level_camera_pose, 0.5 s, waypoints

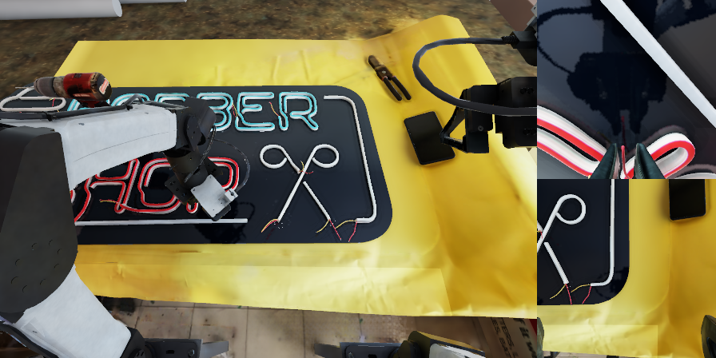R 272 251 216, 0 89 46, 100 0 0, 98. L -158 535 276, -1 100 -1, -68 -1 -73, 12. Camera 566, -1 86 52, 100 1 0
R568563304500589546600500500098 L461634319499600499432499427012

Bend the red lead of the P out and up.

L461634319499600500432499427000
